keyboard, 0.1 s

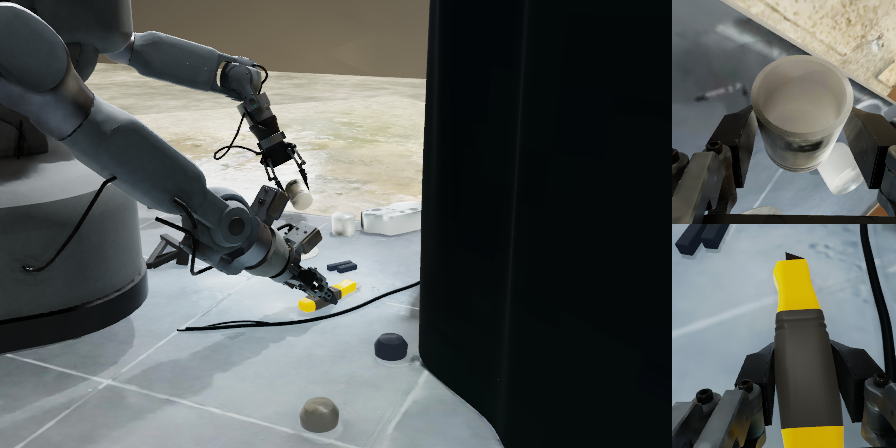R -18 503 1081, 51 67 54, 72 0 -69, 34. L -90 456 1559, 44 89 -14, 89 -41 18, 50. Camera 530, 0 32 95, 100 0 0

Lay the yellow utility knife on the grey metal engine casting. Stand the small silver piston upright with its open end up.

R> s2 x15 L> x14
